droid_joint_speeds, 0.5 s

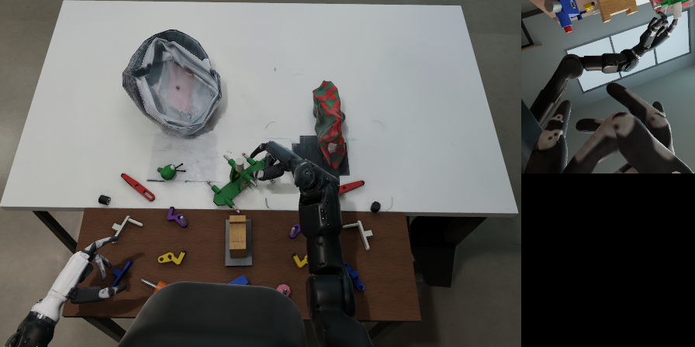R joints -57 2 -10 37 -53 17 48, 599 3 116, -1 97 -24, 100 1 0, 45, tips -75 82 153, -81 144 162, -83 101 130, -110 121 131, -96 103 84. L joints 12 35 17 -36 -7 17 -24, 321 259 168, 24 -97 6, 93 25 29, 86, tips 65 75 157, 68 175 159, 74 111 130, 101 133 132, 88 112 84. Camera 28 -40 1102, 49 2 -87, 5 -100 1

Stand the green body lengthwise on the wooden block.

[-0.05, 0.01, -0.11, 0.12, -0.10, -0.09, 0.01, 0.49, 0.000, 0.000, 0.000, 0.000, 0.000, 0.000, 0.000, 0.000, 0.000, 0.000, 0.000, 0.000, 0.000, 0.000, 0.000, 0.00, 0.00, 0.00, 0.00, 0.00, 0.00, 0.00, 0.00, 0.000, 0.000, 0.000, 0.000, 0.000, 0.000, 0.000, 0.000, 0.000, 0.000, 0.000, 0.000, 0.000, 0.000, 0.000]
